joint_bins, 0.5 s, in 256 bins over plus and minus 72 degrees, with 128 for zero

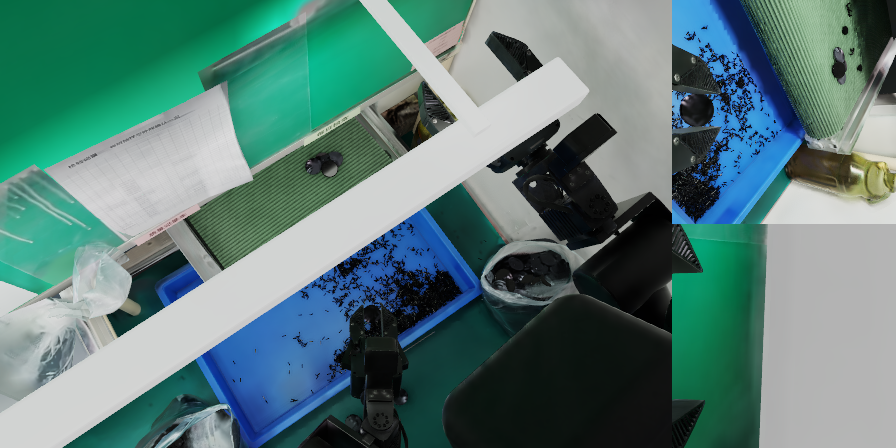R joints 24 -6 -3 -161 -5 32 0, 438 -223 610, 99 6 14, 5 -100 5, 103. L joints 2 43 -63 -124 31 22 37, 265 -20 193, 66 -46 -59, -58 -82 -1, 31. Camera 172 120 1214, 25 -17 -95, -56 -83 0

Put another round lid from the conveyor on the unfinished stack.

128 128 128 128 128 128 128 255 151 125 121 159 102 91 127 62
